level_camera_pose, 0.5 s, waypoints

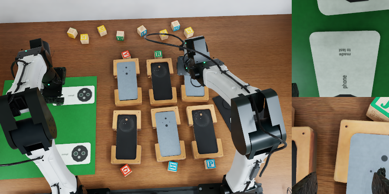R 157 839 467, -10 82 56, 99 6 8, 41. L -321 867 359, 1 100 -2, -6 2 100, 91. Camera 916, 0 93 36, 100 0 0
R539710367490582556599506508041 L420717340501600498494502600091

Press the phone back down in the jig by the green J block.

R547714371499584554600501502016 L420717340501600498494502600090
